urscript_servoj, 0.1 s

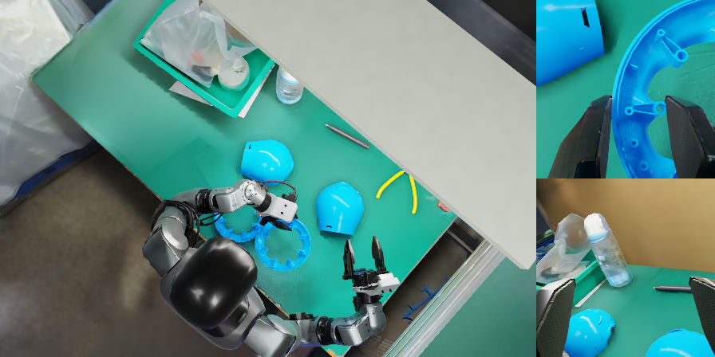R joints -24 -15 -51 -29 23 65 75, 277 -187 225, 72 69 7, 65 -65 -39, 64. L joints -37 25 -28 -30 -7 68 -53, 223 -38 82, 7 -79 -61, -98 -18 12, 29. Camera 153 -15 1171, 11 9 -99, 62 -79 0
servoj([-0.4112, -0.2631, -0.8912, -0.4993, 0.4094, 1.1366, 1.3135]) # right
rq_move(54) # right
servoj([-0.6444, 0.4421, -0.4857, -0.5174, -0.1250, 1.1861, -0.9184]) # left
rq_move(163) # left

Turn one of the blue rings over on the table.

servoj([-0.4549, -0.0860, -0.8372, -0.4564, 0.4971, 1.1444, 1.3591]) # right
rq_move(84) # right
servoj([-0.6227, 0.4317, -0.1664, -0.2614, -0.2858, 0.9133, -1.1169]) # left
rq_move(255) # left
